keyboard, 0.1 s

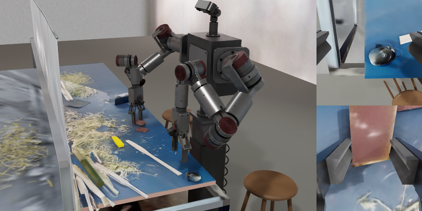R -121 818 1983, 3 100 -6, -61 -3 -79, 42. L 84 702 1325, -1 100 2, -34 -3 94, 82. Camera 841, 0 34 94, 100 0 0

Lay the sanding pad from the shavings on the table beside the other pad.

R> d4 f1 w4 q1 x13
